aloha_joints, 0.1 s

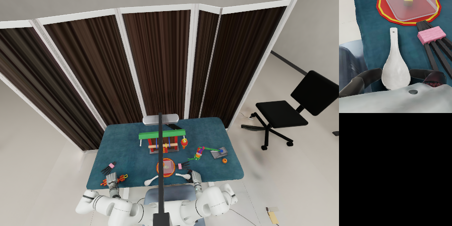R joints 13 -113 -5 -87 -57 88 -16, 275 -163 17, 26 72 -65, 94 -34 0, 42, tips 1 99 117, -9 132 138, -14 82 80, -29 82 69, -48 84 66. L joints -21 -83 3 -93 36 79 36, 289 453 29, 10 -18 -98, 89 45 1, 33, tips -4 95 113, 14 123 138, 14 82 76, 29 81 63, 47 85 58. Camera -106 -20 1255, 69 -2 -73, -7 -100 -4
[-0.365, -1.442, 0.049, -1.616, 0.621, 1.383, 0.620, 0.34, -0.004, 0.095, 0.113, 0.014, 0.123, 0.138, 0.014, 0.082, 0.076, 0.029, 0.081, 0.063, 0.047, 0.085, 0.058, 0.218, -1.967, -0.084, -1.525, -0.994, 1.531, -0.283, 0.44, 0.001, 0.099, 0.117, -0.009, 0.132, 0.138, -0.014, 0.082, 0.080, -0.029, 0.082, 0.069, -0.048, 0.084, 0.066]

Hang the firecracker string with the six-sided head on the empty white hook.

[-0.374, -1.367, 0.044, -1.712, 0.614, 1.411, 0.639, 0.00, -0.004, 0.095, 0.113, 0.014, 0.123, 0.138, 0.014, 0.082, 0.076, 0.029, 0.081, 0.063, 0.047, 0.085, 0.058, 0.218, -1.967, -0.084, -1.525, -0.994, 1.531, -0.283, 0.00, 0.001, 0.099, 0.117, -0.009, 0.132, 0.138, -0.014, 0.082, 0.080, -0.029, 0.082, 0.069, -0.048, 0.084, 0.066]
